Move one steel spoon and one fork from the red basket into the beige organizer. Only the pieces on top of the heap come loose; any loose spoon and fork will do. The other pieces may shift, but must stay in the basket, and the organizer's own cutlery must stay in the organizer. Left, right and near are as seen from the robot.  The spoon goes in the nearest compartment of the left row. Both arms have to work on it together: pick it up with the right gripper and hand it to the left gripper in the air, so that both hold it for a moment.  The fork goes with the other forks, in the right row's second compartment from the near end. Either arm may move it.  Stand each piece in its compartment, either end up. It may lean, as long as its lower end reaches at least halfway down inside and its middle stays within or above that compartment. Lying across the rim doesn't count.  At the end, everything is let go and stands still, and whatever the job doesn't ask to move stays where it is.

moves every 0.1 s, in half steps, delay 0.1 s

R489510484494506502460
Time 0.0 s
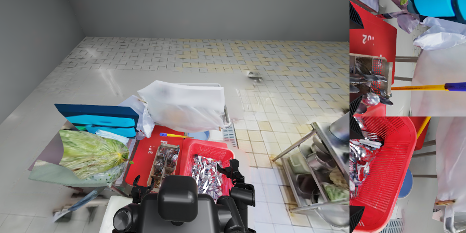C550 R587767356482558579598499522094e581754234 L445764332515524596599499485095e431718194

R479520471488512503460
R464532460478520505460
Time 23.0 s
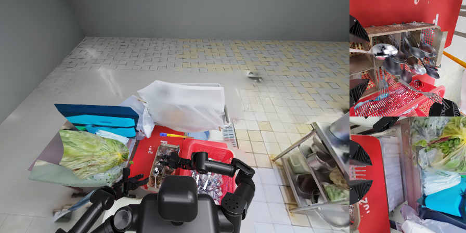C550 R467755354416544530532497595022e600724312 L441778330560562551580459456060e379704226

R494506500
hold
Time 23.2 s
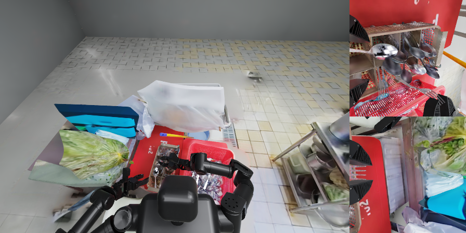C550 R466757354416545530532497595022e598726312 L441778330560562551580459456060e379704226

hold
hold
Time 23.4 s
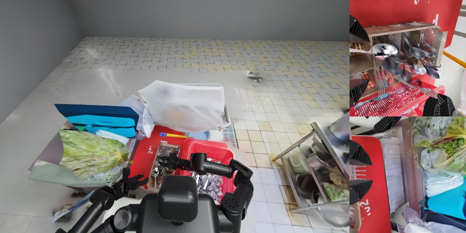C550 R466757354416544530532497595022e598726312 L441778330560562551580459456060e379704226

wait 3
R504514500
R508530502
R516554499
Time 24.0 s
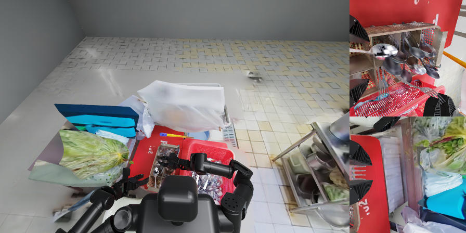C550 R466758354415544530532497595022e598727311 L441778330560562551580459456060e379704226

R520568499
R524578495500502498490
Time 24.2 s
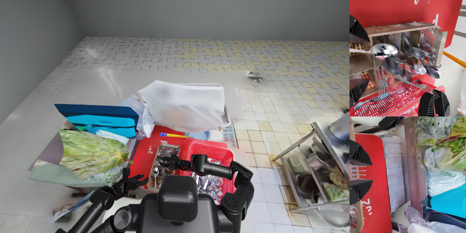C550 R467763355415543530532496595022e599728309 L441778330560562551580459456060e379704226

R526580495
R524578491e506530464
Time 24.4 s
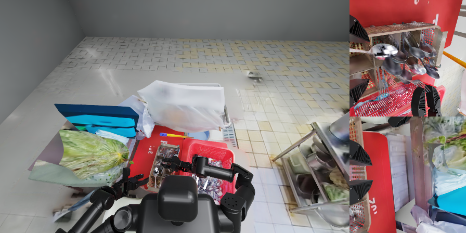C550 R470770355416543531533496594022e600730307 L441778330560562551580459456060e379704226

R524576493e504530464
R520566495
